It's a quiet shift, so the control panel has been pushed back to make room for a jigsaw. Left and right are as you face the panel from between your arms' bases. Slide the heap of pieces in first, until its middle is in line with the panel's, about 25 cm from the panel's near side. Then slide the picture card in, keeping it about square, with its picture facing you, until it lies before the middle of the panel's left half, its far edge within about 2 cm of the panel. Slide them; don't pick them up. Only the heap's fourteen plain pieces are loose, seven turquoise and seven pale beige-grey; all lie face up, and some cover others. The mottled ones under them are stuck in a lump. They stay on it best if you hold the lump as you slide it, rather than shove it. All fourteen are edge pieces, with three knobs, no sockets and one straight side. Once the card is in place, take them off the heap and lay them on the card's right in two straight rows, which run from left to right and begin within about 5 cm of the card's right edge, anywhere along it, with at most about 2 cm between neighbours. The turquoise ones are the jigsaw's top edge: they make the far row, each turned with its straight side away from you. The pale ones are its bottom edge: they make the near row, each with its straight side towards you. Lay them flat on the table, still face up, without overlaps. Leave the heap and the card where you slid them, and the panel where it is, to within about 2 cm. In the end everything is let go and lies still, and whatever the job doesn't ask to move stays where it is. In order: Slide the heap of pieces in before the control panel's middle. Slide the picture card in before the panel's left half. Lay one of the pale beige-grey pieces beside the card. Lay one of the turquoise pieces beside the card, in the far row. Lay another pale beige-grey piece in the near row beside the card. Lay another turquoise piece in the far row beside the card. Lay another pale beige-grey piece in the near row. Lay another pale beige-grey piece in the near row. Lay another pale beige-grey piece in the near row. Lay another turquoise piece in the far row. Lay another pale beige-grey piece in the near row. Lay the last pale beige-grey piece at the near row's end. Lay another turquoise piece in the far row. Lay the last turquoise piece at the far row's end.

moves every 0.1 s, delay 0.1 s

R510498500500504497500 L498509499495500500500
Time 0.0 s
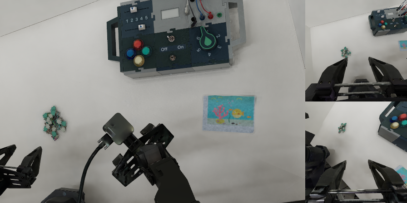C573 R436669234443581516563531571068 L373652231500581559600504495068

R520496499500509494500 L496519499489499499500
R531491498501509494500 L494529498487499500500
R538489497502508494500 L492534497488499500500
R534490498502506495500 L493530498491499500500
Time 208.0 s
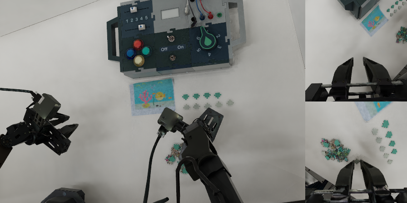C573 R478708239495600497545505589016 L385682247522595524579498438030

R527501530502487500500
R528501530502486499500
R526503528502487499500
R527504528502486498500
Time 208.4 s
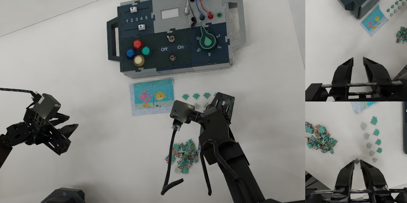C573 R488707248496600499528502596016 L385682247522595524579498438030

R528504530502485498500
R525504526501487498500
R522506524501486499500
R519508521502486499500
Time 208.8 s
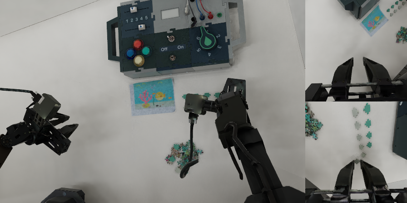C573 R497708257499600501510499599016 L385682247522595524579498438030

R515509518502487499500
R508506513501492499500
R503509508501494499500
R501511506501494500500
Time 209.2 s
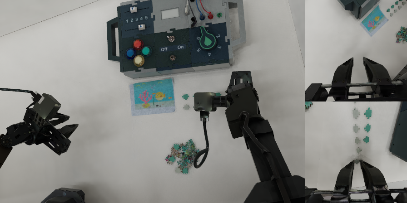C573 R502710260500600502498498600016 L385682247522595524579498438030

R500511505501494500500
R500508504
R500506504
R499504505
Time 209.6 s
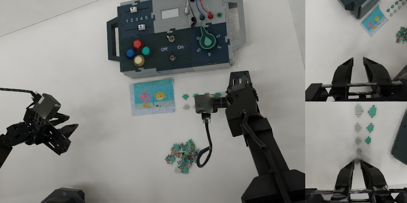C573 R502712261500600503493497600016 L385682247522595524579498438030

R499503504
R499503504
R499503503
R499504503
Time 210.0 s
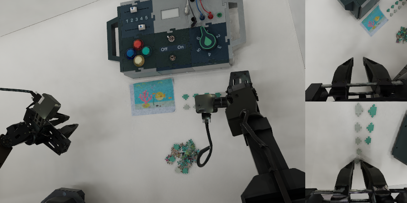C573 R502713261500600503493497600016 L385682247522595524579498438030

R499503503
R499502501500500500514
R500501501500500500507
hold
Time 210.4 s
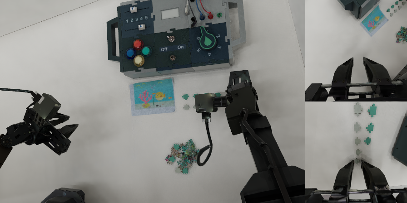C573 R501714261500600503493497600025 L385682247522595524579498438030

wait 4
R500499500
R501497500
R500493501
R500490500
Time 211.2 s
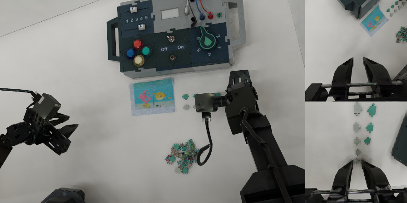C573 R502714261500600502493498600023 L385682247522595524579498438030

R499490501
R499491502
R499493502
R499494502
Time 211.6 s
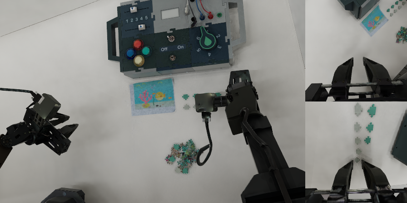C573 R502712261501600502493498600023 L385682247522595524579498438030

R499495502
R500495502
R499496501
R499498500
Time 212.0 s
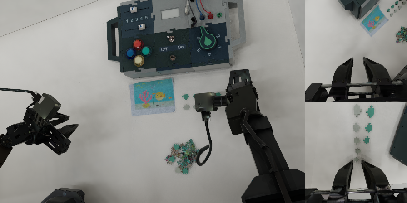C573 R502711262500600503493497600023 L385682247522595524579498438030

hold
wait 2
R497492497
R493484493
R483487481501498499500
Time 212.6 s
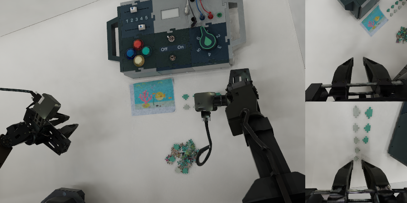C573 R501709262500600504493496600023 L385682247522595524579498438030

R475494471501497499500
R474499470501496499500
R474501469501497499500
R473502468501497499500
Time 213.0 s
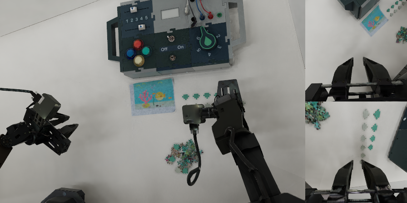C573 R494706254501600506492495599023 L385682247522595524579498438030

R472503466501497498500
R481503475500497498500
R480503474500497499500
R479503471501498499500
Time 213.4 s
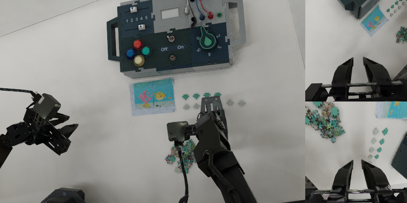C573 R485706245502600507490493599023 L385682247522595524579498438030

R473504466501496498500
R480503475500496499500
R482504475500497498500
R480504472501498498500
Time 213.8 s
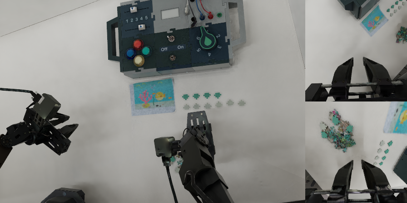C573 R477706236502600509488492599023 L385682247522595524579498438030

R474504465501496498500
R482503473500496498500
R483503475500497498500
R481504472501498498500
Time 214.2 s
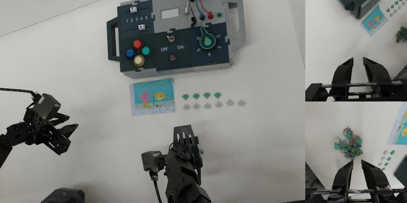C573 R468706228503599510485490598023 L385682247522595524579498438030

R477504467501497498500
R483504474500496498500
R487507479500497498500
R487508482
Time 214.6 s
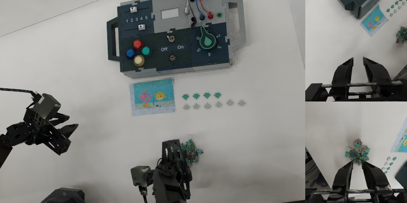C573 R462706219503599512482489598023 L385682247522595524579498438030

R486508482501498498500
R488507485501498498500
R490507488500498498500
R494507492
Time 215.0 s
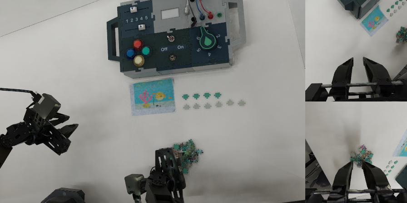C573 R457707214503599513481488597023 L385682247522595524579498438030

R496508494
R497510494500499498500
R497512495
R497513495
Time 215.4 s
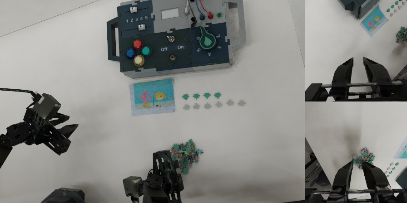C573 R456708213505599513480488597023 L385682247522595524579498438030

R497513495501498499500
R498510496
R498507496
R500505497
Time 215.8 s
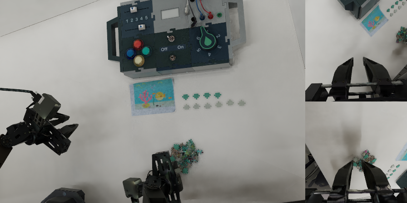C573 R455710212504599514479487597023 L385682247522595524579498438030

R500505497
R501506497
R501505497
R500504498
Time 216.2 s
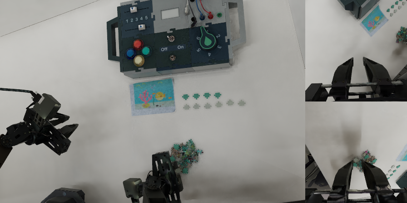C573 R455711212505599514479487597023 L385682247522595524579498438030

R499502499
hold
hold
hold
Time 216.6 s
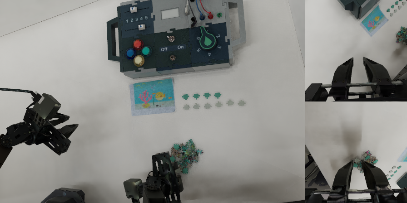C573 R455712212505599514478488597023 L385682247522595524579498438030

hold
R500502500
R499502501500501501500
R499503501
R499503501
R501503501
R500503501
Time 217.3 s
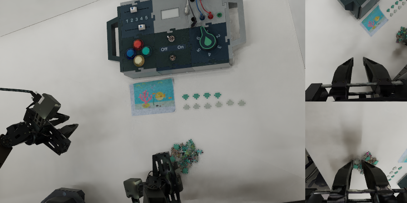C573 R455713212504599514479487597023 L385682247522595524579498438030

R501502501
R501502501
hold
hold
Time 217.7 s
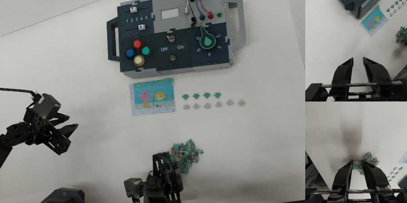C573 R455713212504599514479487597023 L385682247522595524579498438030

hold
hold
R501500501500500500487
R501500501500500500487
R501500501500500500493
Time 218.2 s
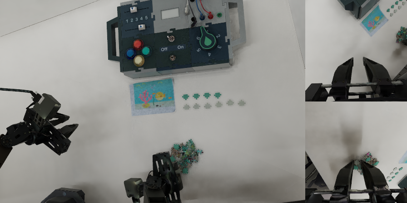C573 R455713212504599514479487597016 L385682247522595524579498438030

R501500500500500499495
R501500500500500499495
R500500500500500500495
R500498501500500500505
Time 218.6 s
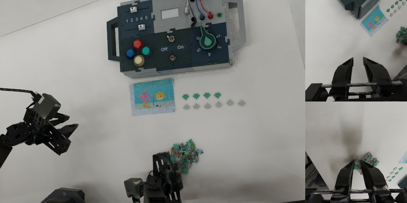C573 R455713212505599514479487597016 L385682247522595524579498438030

R500497501
R500495500
R499493501
R498493501
R498494501
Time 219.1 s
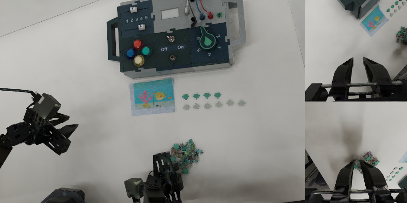C573 R455713212506599513479488597016 L385682247522595524579498438030

R497495501
R497496501
R498496501
R497495501
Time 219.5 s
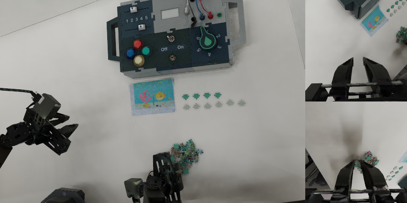C573 R455712212505599514479488597016 L385682247522595524579498438030

R498496501
R499498501
hold
hold
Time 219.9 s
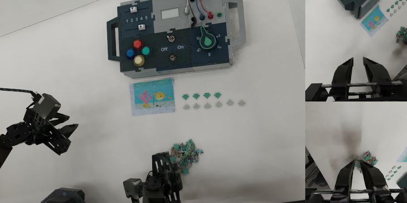C573 R455712212505599514479487597016 L385682247522595524579498438030

hold
R505492503500501500500
R508484508
R520487516499502501500
R529495522498503500500
R530500522497503500500
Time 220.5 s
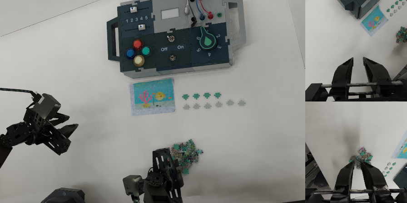C573 R458707216503599514479487597016 L385682247522595524579498438030

R530502522497503500500
R532503522498503500500
R532502524498503500500
R532503524498503500500
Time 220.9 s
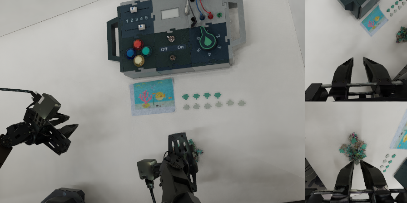C573 R469707227503599512482489598016 L385682247522595524579498438030

R533503523498503500500
R532504522497503500500
R532504523497503500500
R532504523497503501500
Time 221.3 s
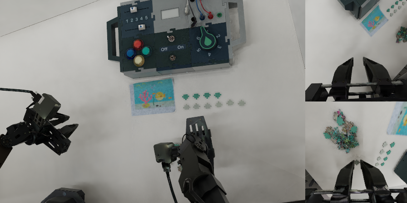C573 R480707236503599510485491598016 L385682247522595524579498438030

R530503524498503501500
R529504525498503501500
R529504526498503501500
R529505524497503500500
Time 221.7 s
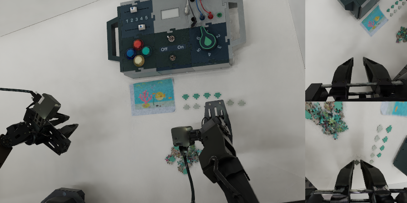C573 R491707246501600509487491599016 L385682247522595524579498438030

R529505524496504500500
R529505525497503500500
R528506523497503500500
R525509520497503500500
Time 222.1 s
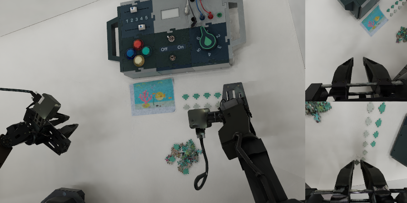C573 R500707255501600507489493599016 L385682247522595524579498438030

R520511516496503501500
R515511513497502501500
R510509508497502500500
R505511503
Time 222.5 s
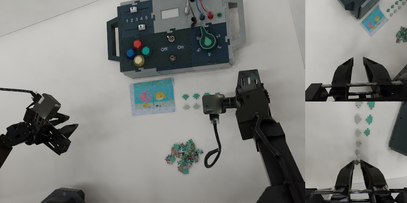C573 R508709262501600505493495600016 L385682247522595524579498438030

R502514500
R502514500
R501510499
R500508499
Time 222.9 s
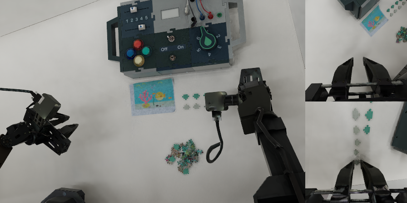C573 R508712263501600504493496600016 L385682247522595524579498438030

R500506498
R500504498
R500505498
R500505498
R500505498
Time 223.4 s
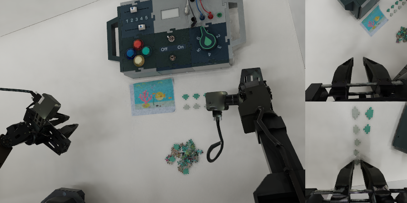C573 R508712263501600504493496600016 L385682247522595524579498438030

R500504499
R500504498499500501514
R500503499499500500507
R500503499
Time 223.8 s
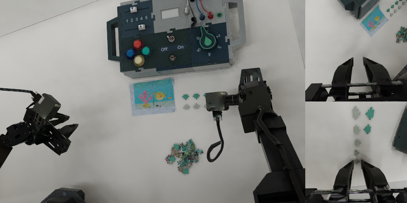C573 R508713263500600504493496600023 L385682247522595524579498438030

R499502499
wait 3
R500499500
R500497499
R499493500
